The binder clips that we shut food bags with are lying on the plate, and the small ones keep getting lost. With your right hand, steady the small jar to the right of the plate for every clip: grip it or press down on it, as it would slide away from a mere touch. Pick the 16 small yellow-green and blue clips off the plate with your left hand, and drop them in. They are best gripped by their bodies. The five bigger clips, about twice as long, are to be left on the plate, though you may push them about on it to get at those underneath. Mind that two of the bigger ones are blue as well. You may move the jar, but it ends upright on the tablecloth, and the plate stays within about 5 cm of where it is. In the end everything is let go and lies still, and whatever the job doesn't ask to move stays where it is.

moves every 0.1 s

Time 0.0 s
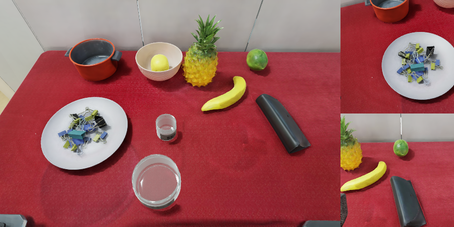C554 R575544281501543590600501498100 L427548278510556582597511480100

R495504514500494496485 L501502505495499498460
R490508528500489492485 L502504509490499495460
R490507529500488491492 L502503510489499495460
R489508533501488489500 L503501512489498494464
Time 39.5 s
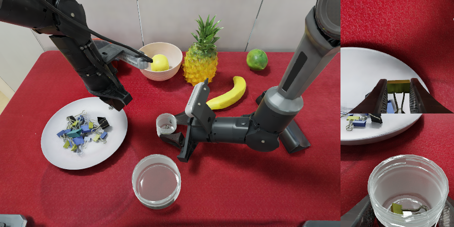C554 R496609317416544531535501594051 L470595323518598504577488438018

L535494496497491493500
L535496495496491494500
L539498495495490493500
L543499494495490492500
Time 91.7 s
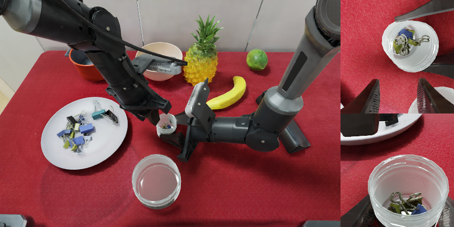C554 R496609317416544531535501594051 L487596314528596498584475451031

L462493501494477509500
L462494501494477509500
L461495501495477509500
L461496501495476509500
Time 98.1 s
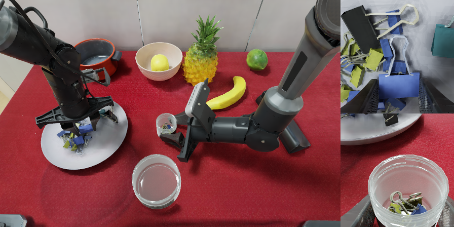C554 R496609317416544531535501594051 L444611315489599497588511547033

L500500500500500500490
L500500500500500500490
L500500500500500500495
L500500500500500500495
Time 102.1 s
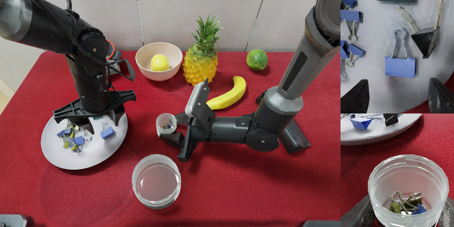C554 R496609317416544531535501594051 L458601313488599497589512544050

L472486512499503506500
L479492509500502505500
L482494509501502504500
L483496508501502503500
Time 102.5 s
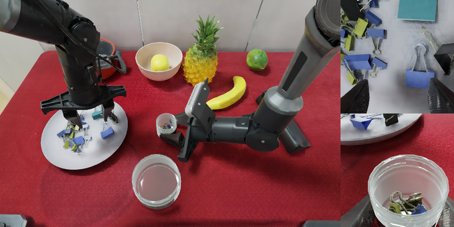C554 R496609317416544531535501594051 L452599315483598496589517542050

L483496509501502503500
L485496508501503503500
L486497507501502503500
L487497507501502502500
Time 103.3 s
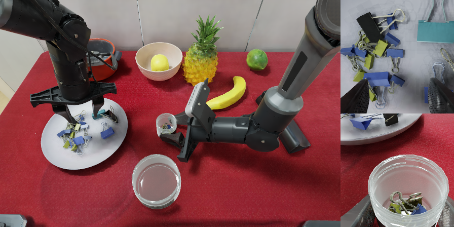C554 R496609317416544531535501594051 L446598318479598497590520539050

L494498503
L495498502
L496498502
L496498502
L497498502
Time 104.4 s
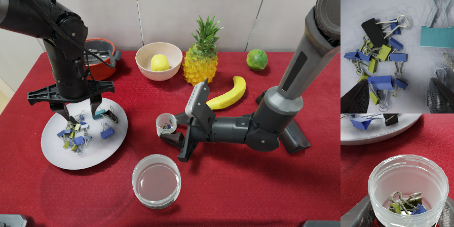C554 R496609317416544531535501594051 L445598319479598498590520538050

L499506498502499502495
L499507497503499502490
L501509498504499501490
L502510499505499501490
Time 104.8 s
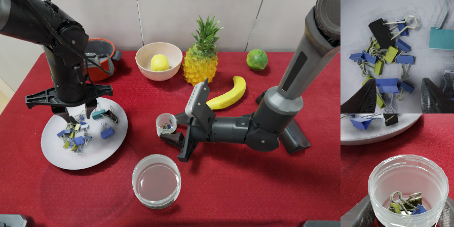C554 R496609317416544531535501594051 L443599318476597499589523539035

L502508501505499501494
L502509501505499501500
L501510501505499501500
L501510500504499501500
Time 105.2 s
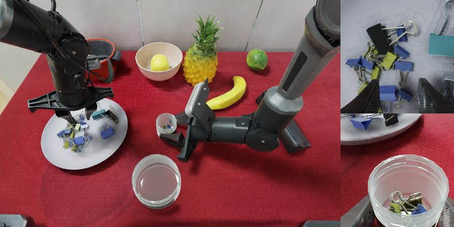C554 R496609317416544531535501594051 L443601318474596505588522541032

L501511500503500501500
L501512500503500501500
L501511499
L501512499
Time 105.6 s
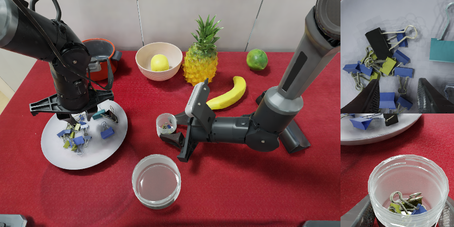C554 R496609317416544531535501594051 L442603319473596508588521542032

L501512499
L501512499
L500512499
L499513499
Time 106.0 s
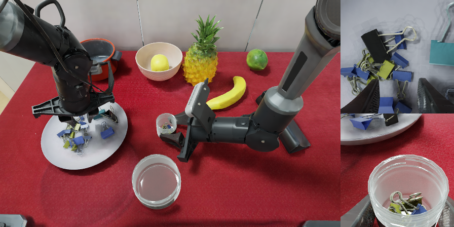C554 R496609317416544531535501594051 L442605319473596509588521542032

L499512499
L500512499
L499512499
L499511499
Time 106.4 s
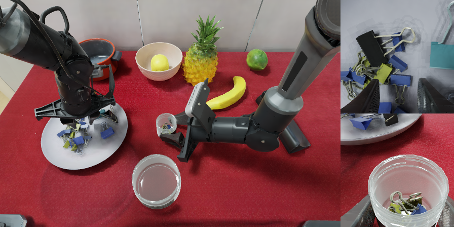C554 R496609317416544531535501594051 L442608319473596509589521541032

L498512499
L498512499
L498512499
L499509498
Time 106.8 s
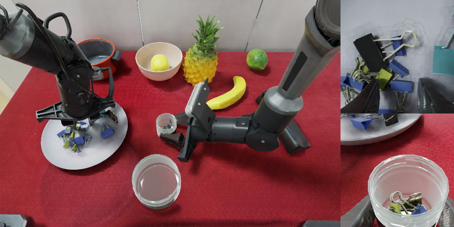C554 R496609317416544531535501594051 L441610319473596509589521541032

L500507498
L500505498
L500505498
L500505498
L500505498
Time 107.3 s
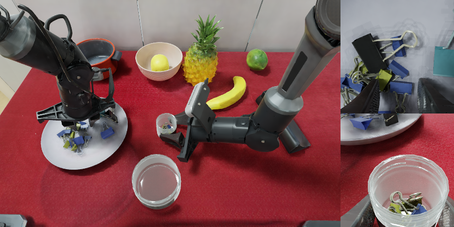C554 R496609317416544531535501594051 L441611319473596509589521541032

L500504498
L500503499
hold
hold
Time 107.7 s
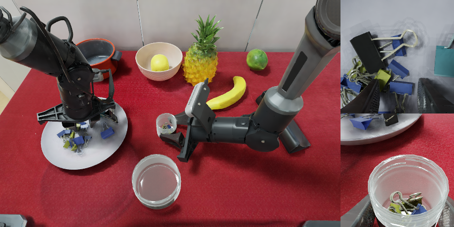C554 R496609317416544531535501594051 L441611319473596508588521542031

hold
L500501499500500500495
L500501499500500500495
L500500499499500500490
L499500499499500501490
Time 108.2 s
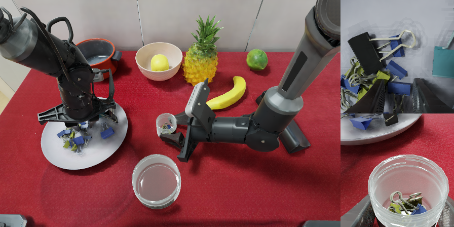C554 R496609317416544531535501594051 L441611319474596509588520542023

L499500499499500501490
L500499499500500500491
L500499499500500500491
L500500499500500500495
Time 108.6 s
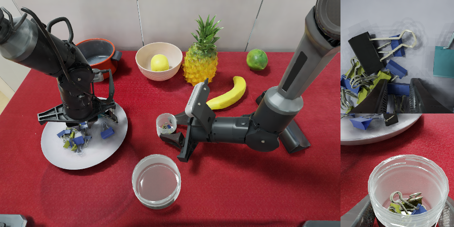C554 R496609317416544531535501594051 L441612319474596509588521542018

L500500499500500500495
L503486498500500500495
L506474497500500500505
L509463497
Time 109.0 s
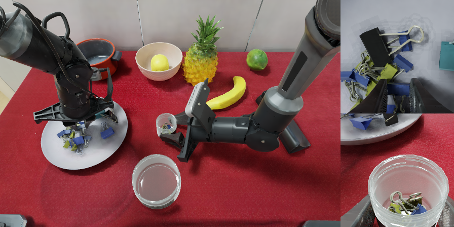C554 R496609317416544531535501594051 L441609318472596507588522542018

L513457499
L512468502
L509481503
L506491504
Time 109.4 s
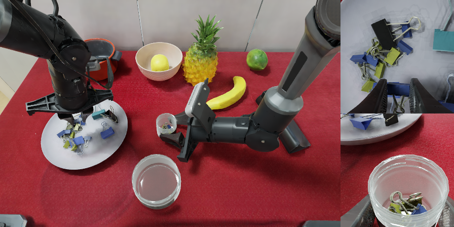C554 R496609317416544531535501594051 L442600316472596506588523542018

L506494505
L506494505
L505495504
L504496503
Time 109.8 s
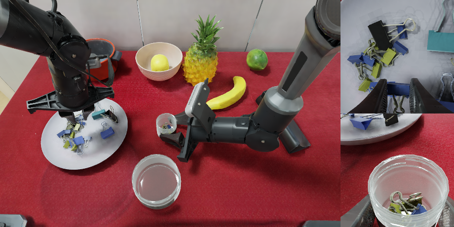C554 R496609317416544531535501594051 L444599317473596508588521542018

L502498502
hold
hold
hold
L514494500499500497500
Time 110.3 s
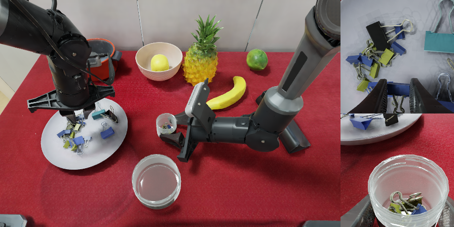C554 R496609317416544531535501594051 L444598318473596508588521543018

L527487500498501493500
L536483500498501491500
L541487499497501488500
L543492498497501486500
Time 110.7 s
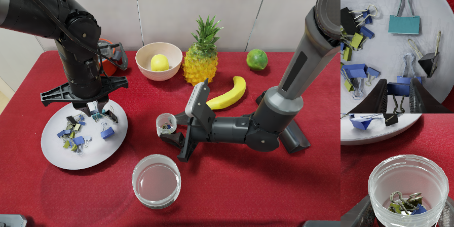C554 R496609317416544531535501594051 L454594318482598507590513541018

L541496499497502485500
L543499499496502485500
L545502501497502484500
L545504501497502484500
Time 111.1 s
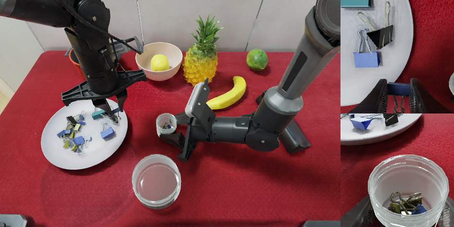C554 R496609317416544531535501594051 L468592318499600503592500540018

L545507502498502483500
L545508502498502483500
L543508503498501485500
L531507503499501489500
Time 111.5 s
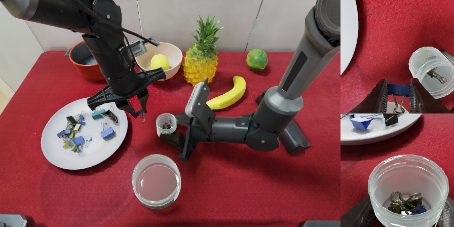C554 R496609317416544531535501594051 L482594317517599499591485539018

L525508503500500491500
L522509503500500493500
L521510504500500493500
L519509504500500494500
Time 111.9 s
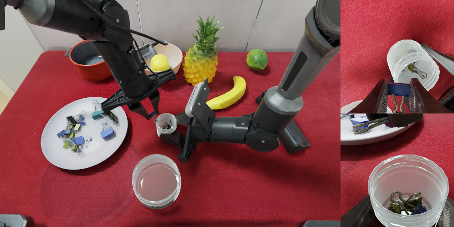C554 R496609317416544531535501594051 L490596317526597497589477539018

L515508504500500495500
L513507503501500496500
L511507503501500496500
L511507503501500496500
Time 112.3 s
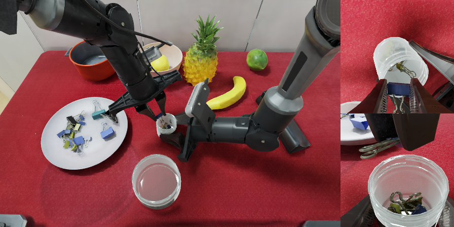C554 R496609317416544531535501594051 L494597317530595497588473539018

L510507504501500497500
L509506503501500497500
L507505504
L504504504
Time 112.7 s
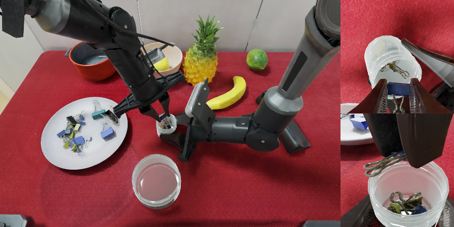C554 R496609317416544531535501594051 L496598317533594496588471538018

L503504504
L502504503
L502504503
L502503503
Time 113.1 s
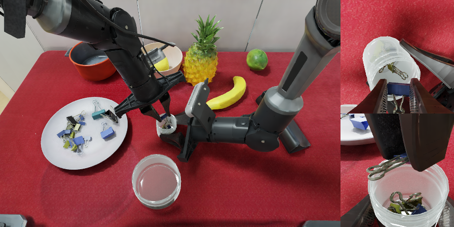C554 R496609317416544531535501594051 L496598318533594497588470538018

L501503503
L500502502
hold
hold
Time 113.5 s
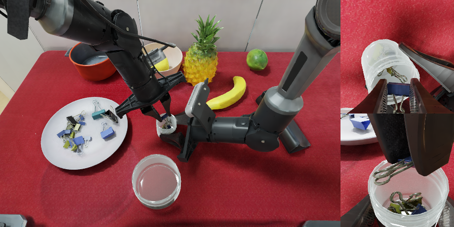C554 R496609317416544531535501594051 L496599318533594497587470538018

hold
hold
L500500500500500500514
L500500500500500500510
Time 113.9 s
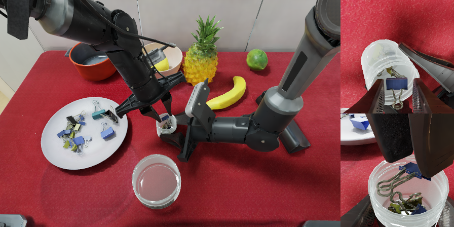C554 R496609317416544531535501594051 L496599318533594497587470538026

hold
hold
hold
hold
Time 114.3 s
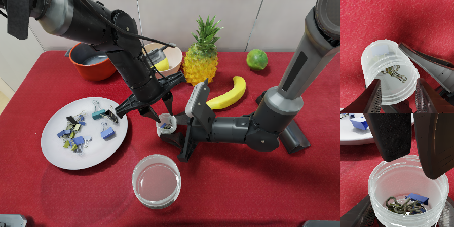C554 R496609317416544531535501594051 L496599318533594497587470538028

L485496498500499501500
L470493497501499502500
L459490494501499503500
L467492496501499503500
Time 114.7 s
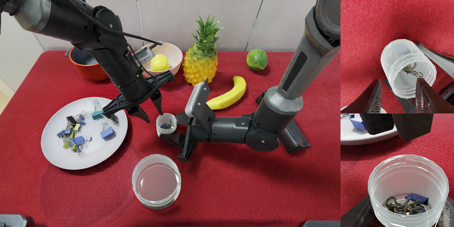C554 R496609317416544531535501594051 L489597317532595498587471539028

L465494496502500504500
L461495494502500504500
L454495492502499505500
L464496495502499504500
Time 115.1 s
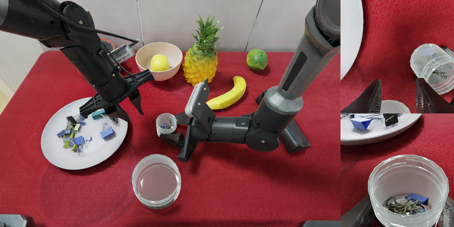C554 R496609317416544531535501594051 L478595316529596501588473540028

L464497495502499504500
L461498495502499504500
L454498493502499505500
L465499495502500504500
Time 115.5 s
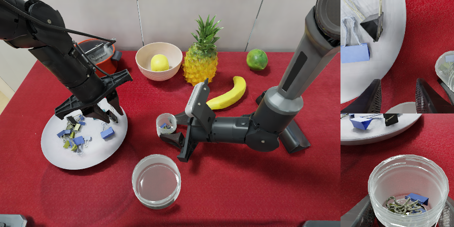C554 R496609317416544531535501594051 L466594315526597503588475541028

L464500494502500504500
L461500494503500505500
L454500493503499505500
L465500494502500504500
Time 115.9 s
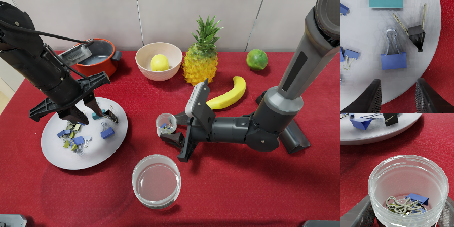C554 R496609317416544531535501594051 L454593314522597506588477542028

L465502494502500504500
L461503493502499504500
L457504492502499505500
L465503493502500504500
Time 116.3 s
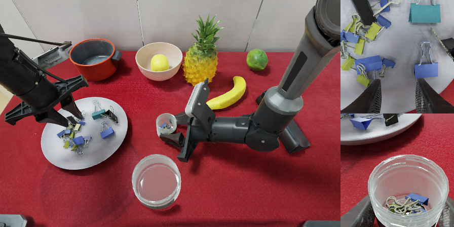C554 R496609317416544531535501594051 L442594313519598509588479543028

L471504494502500504500
L474505494501500504500
L476505494501500503500
L479504494
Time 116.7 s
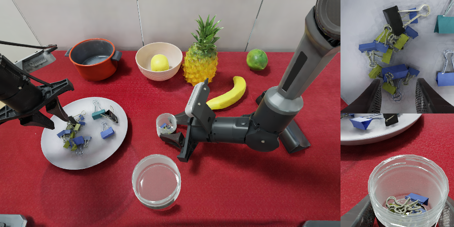C554 R496609317416544531535501594051 L435595312516598510588481543028

L482504494501501502500
L486503495
L489503495501500502500
L490502495
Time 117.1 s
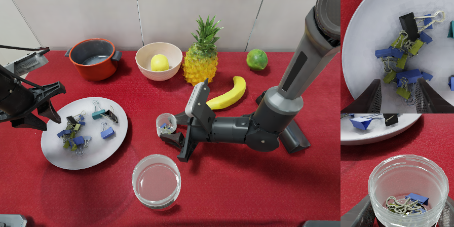C554 R496609317416544531535501594051 L430596311515598512589482543028

L490502495
L489503495
L492502495
L495502495
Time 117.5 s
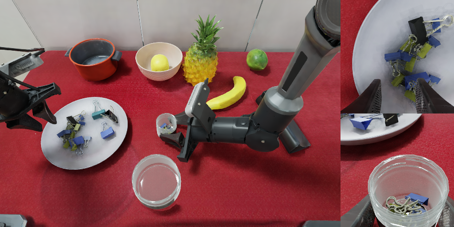C554 R496609317416544531535501594051 L428596311514598512589482542028

L498502495
L499501495
L499501496
L499501496
L499501496
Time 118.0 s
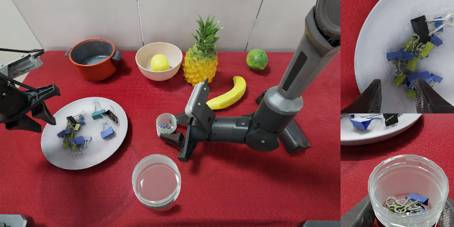C554 R496609317416544531535501594051 L428597311514598512589482542028

L499500497
hold
hold
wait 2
L500507501500497500500
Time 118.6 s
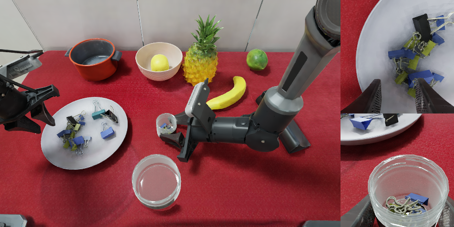C554 R496609317416544531535501594051 L427596310514598512589482543028

L500514502501495499500
L501520503501494499500
L502522504501494499500
L502521504501496499500
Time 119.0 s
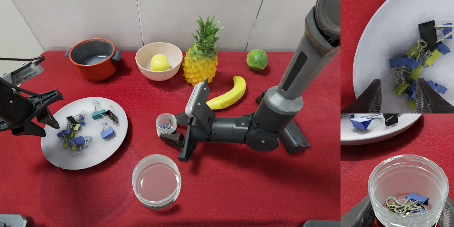C554 R496609317416544531535501594051 L427601311514598514586481548028

L502518504
L502516503
L502511501
L502510500
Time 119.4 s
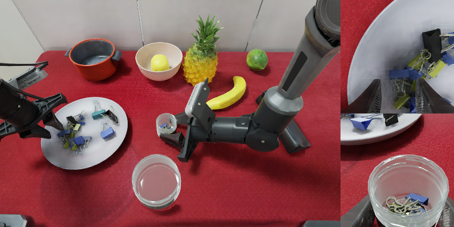C554 R496609317416544531535501594051 L427606312514598516584480550028

L503510500
L503511500
L503511500
L502510500
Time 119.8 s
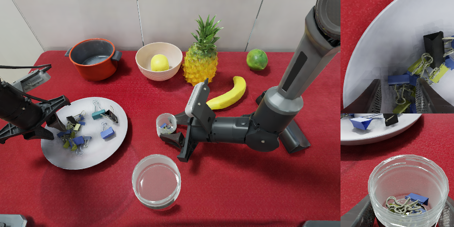C554 R496609317416544531535501594051 L428608313514598516584480550028

L502508499
L502505499
L502504498
L502503498
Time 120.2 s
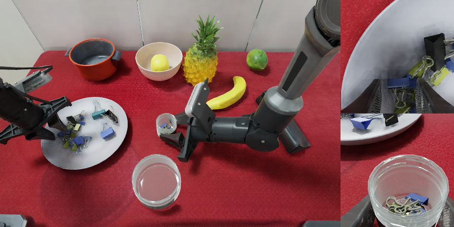C554 R496609317416544531535501594051 L428609313514598516584480550028

L501503498
L501503498
L501503499
L501503499
L500502499
L500502498
L500502498
L500502498499500500495
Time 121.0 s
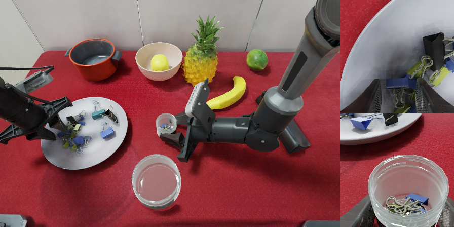C554 R496609317416544531535501594051 L428610313514598516585480549027

L500502498499500500495
L500502499499500500490
L500501499499500500490
L500500499499500500491
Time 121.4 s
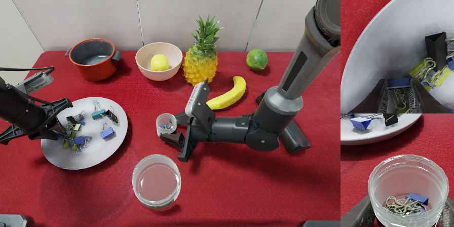C554 R496609317416544531535501594051 L428610313514598515585480549018

L500500499500500500491
L500500500500500500495
L500500500500501500495
L498486497500500500495
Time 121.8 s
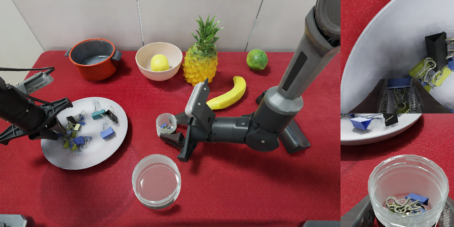C554 R496609317416544531535501594051 L428610313514598515585480549018

L496472495500500500505
L513462497500503500500
L530458503500505499500
L541465508501508498500
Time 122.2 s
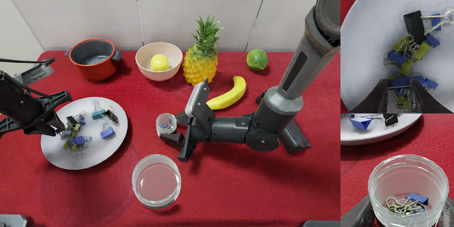C554 R496609317416544531535501594051 L434601311515598512587481545018

L543473509501510498500
L540480508501511498500
L541483509502511497500
L542486508501511497500
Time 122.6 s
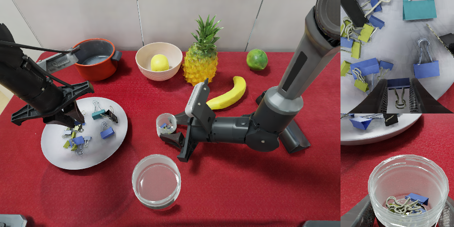C554 R496609317416544531535501594051 L446596312518598510591480535018

L542489507501511497500
L543491507501511496500
L544492508501511496500
L544492508501510496500
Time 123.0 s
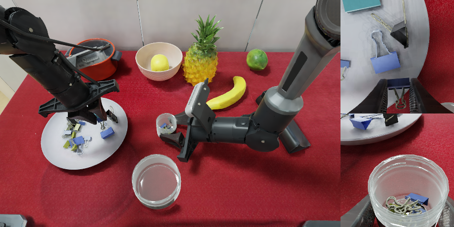C554 R496609317416544531535501594051 L461595314522597506595478521018

L545493508501511495500
L546494507501511495500
L545494507501511495500
L546495507501512495500
